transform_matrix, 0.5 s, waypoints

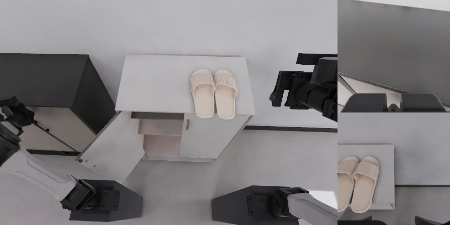R 298 -305 211, 74 0 -68, 0 -100 0, 73. L 347 690 -52, 85 21 -48, 26 -97 2, 0. Camera -33 37 736, 46 3 -89, 4 -100 -1
right matrix: 0.675 -0.004 0.737 0.298 -0.004 -1.000 -0.002 -0.305 0.737 -0.001 -0.675 0.211; gripper: 0.073
left matrix: 0.462 0.255 0.850 0.347 0.143 -0.967 0.213 0.690 0.875 0.023 -0.483 -0.052; gripper: 0.000

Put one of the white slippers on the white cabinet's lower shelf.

right matrix: 0.675 -0.004 0.738 0.298 -0.004 -1.000 -0.002 -0.305 0.738 -0.001 -0.675 0.211; gripper: 0.074
left matrix: 0.662 0.137 0.737 0.304 0.097 -0.991 0.097 0.673 0.743 0.007 -0.669 0.041
